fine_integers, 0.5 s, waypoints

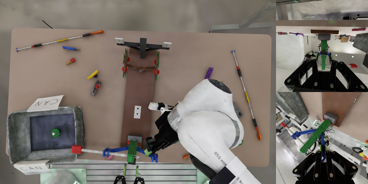R 255 -34 180, -66 52 -55, -7 -77 -64, 14. L 168 39 104, 98 -10 -18, 10 100 -1, 44. Camera 455 -8 852, 2 2 -100, -1 -100 -2
25533,-3366,17957,-22931,-2315,8917,1376,16840,3871,10416,753,17515,-825,4449

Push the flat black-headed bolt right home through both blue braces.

25541,-3379,17986,-22946,-2330,8907,25,18550,3669,10205,708,17522,-866,4491
